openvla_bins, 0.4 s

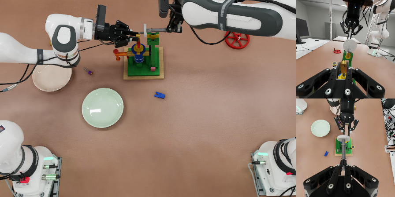R 87 -279 887, -25 27 93, -2 -96 27, 12. L -54 -268 963, 97 9 22, 1 90 -44, 26. Camera 1039, -2 -33 -94

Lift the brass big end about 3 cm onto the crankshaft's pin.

128 128 128 128 128 128 1 128 131 120 139 129 127 0
